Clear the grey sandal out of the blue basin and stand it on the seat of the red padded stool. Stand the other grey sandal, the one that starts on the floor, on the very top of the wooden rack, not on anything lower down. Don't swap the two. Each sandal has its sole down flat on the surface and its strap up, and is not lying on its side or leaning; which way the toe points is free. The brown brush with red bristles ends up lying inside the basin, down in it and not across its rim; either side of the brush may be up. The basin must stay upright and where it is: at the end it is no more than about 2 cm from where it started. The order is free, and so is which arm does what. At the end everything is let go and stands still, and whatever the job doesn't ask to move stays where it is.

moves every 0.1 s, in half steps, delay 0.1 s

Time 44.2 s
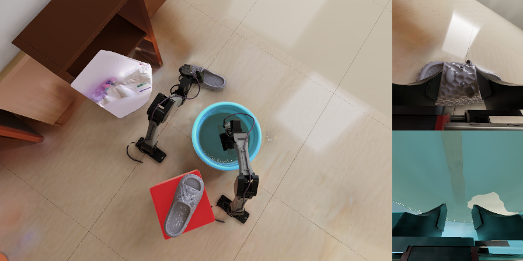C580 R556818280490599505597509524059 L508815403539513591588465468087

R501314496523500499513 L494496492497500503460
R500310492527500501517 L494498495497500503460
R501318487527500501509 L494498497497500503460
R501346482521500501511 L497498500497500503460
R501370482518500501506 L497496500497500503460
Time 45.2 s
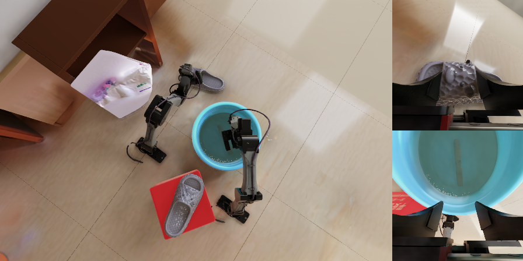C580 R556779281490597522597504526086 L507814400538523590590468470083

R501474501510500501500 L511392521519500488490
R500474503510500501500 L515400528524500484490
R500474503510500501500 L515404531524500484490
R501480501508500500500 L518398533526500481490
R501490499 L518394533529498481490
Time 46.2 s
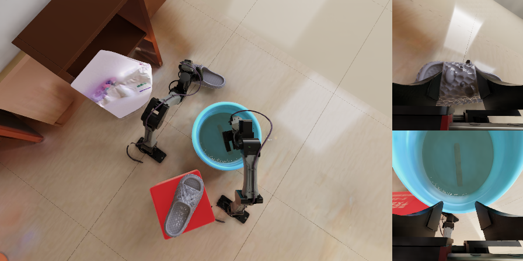C580 R556774280489596527597504526086 L507803401538520590589468469083

R501508501 L500484506507500496490
R501508501 L499492504
R501508501 L501496501
R501508501
R501508501 L500504500
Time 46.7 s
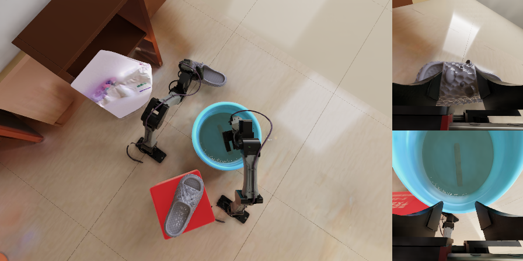C580 R556774280489596527597504526086 L508800402539515591589467468083

R501508501 L497506500
R501508501 L500506500
R500508500 L501506499
R500508500 L501506499
R500508500 L500506500
R501506501 L500506500
R501504501 L500506500
R501504501 L500506500
L500504500
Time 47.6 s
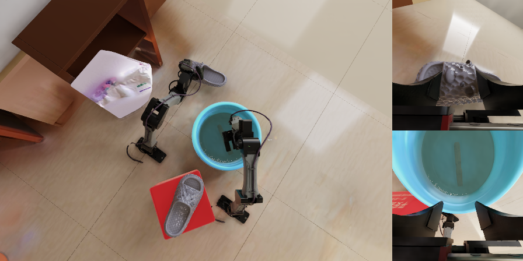C580 R556775280489596526597504526086 L508800402539515591589467468082

L500504500
L500504500
L493472496504494501490
L486438492509490503490
L470384488516482504490
L458340480523476505490
L448316473526470508490
L441320469526468510490
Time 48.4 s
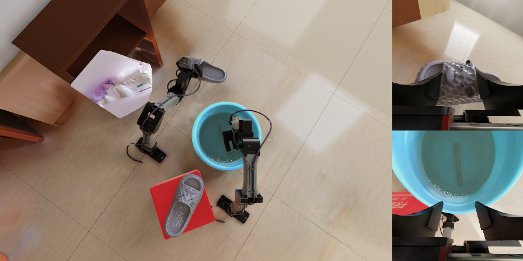C580 R556775280489596526597504526086 L505782401533506594590468470082

L434338468522466512490
L427356467516464515490
L422366466515464516490
L421366462515464516490
L418364456515464514490
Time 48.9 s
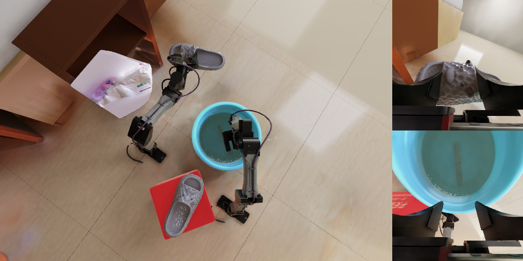C580 R556775280489596526597504526086 L494744395516485597594474480082

L418362453515464514490
L415362450515464514490
L413366449513464515490
L411372449512464514490
L409378451510462515490
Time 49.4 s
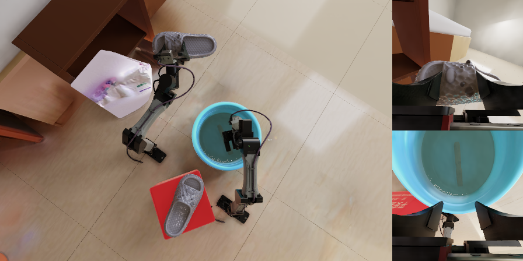C580 R556775280489596526596504526086 L478709386497467594597476495082

L404382451510460515490
L401386451510460515490
L395392451508458515490
L389392451508456515490
L387396451508454515490
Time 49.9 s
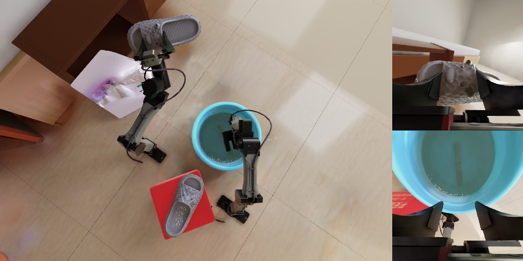C580 R556775280489596526596504526086 L460678373476451584596475512082

L388404456505454515490
L390418471502452516490
L395430489498452517490
L393452518491452522490
L390470542482454522490
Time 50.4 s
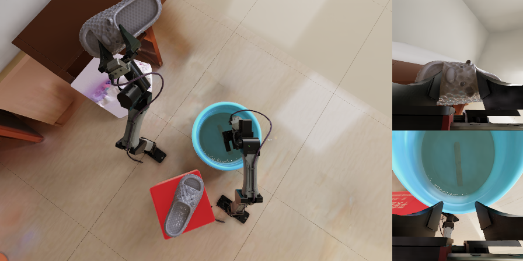C580 R556775280489596526596504526086 L430647353451436558587464534082

L381498569474458522490
L377520593468464522490
L382556620458474513490
L388580637453482500490
L422596636450496489490
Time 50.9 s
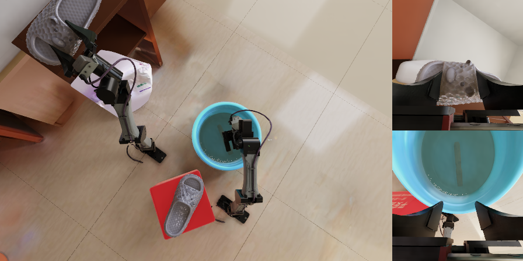C580 R556775280489596526596504526086 L396639347434432532569463563082

L447602623448502482490
L474592601453508480490
L484580578460506482490
L485572568466504484490
L484568570467502488490
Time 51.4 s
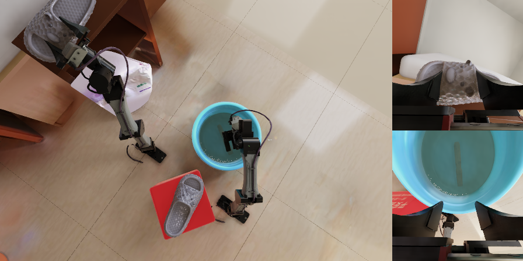C580 R556775280489596526596504526086 L391646354429441540566465566082

L487564573470502491490
L487562573470502494490
L487560573472500495490
L487558573472500495490
L488554565474500495490
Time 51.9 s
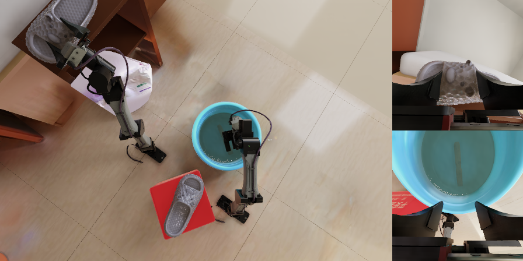C580 R556775280489596526596504526086 L391648355429444542566466567082

L490544551479500496490
L495526526487500499490
L497512509493500499490
L499508504
L499508504
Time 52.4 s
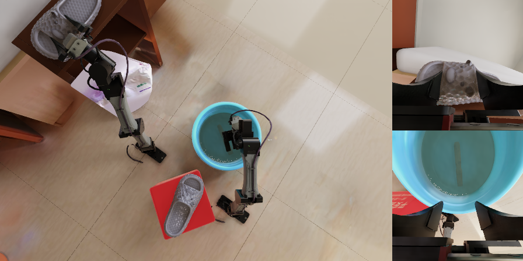C580 R556775280489596526596504526086 L389653362428449546566470569082

L499506504
L499506504
L499506504
L499504504
L499504504
L499504504
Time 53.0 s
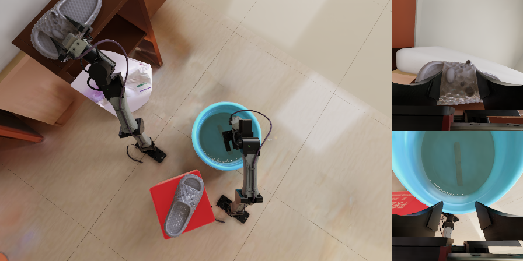C580 R556775280489596526596504526086 L389653362428449547566471569082

L499504504
L499504504
L497504503
L499504501
L500506503499500499509
L499508504
L490506507499498501500
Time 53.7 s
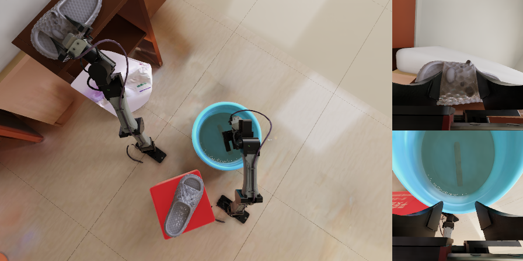C580 R556775280489596526596504526086 L389653362428449547566471569082

L483504512502498504500
L478502515
L475500515503498506509
L472502518
L472502521503500506500
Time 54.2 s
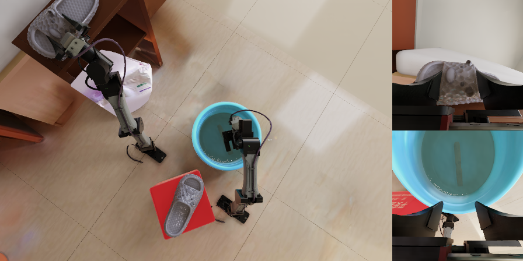C580 R556775280489596526596504526086 L387653363429447546566472570083

L474504525504502504500
L477504525504502504500
L477508528504502504500
L474510531
L473512532
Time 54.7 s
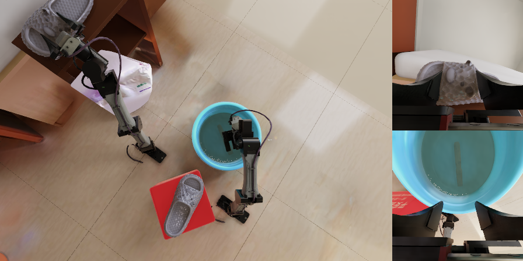C580 R556775280489596526596504526086 L382653365431444545567473569083

L474512531
L480512528
L485512525
L491512522
L491512522
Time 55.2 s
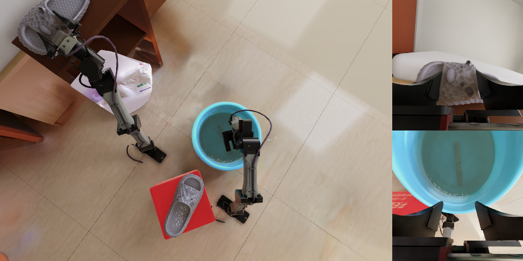C580 R556775280489596526596504526086 L379653366431443545567473569083

L492512520
L492512520
L492512520
L495512520
L496512519
L496512516
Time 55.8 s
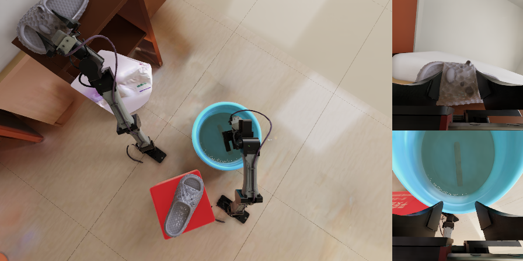C580 R556775280489596526596504526086 L378653367431442544567472569083

L498512514
L499512513
L499510510
L500508508
L500508508
